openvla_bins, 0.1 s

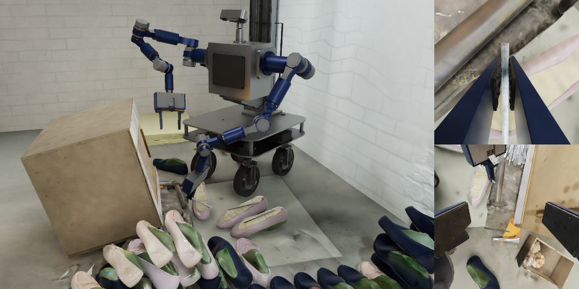R -236 -89 1928, 4 99 -11, -92 0 -40, 86. L -130 252 1868, -25 73 64, 49 -47 73, 8. Camera 960, 0 -94 -34

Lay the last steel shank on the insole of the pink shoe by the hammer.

128 128 128 128 128 128 255 128 128 128 128 128 128 0
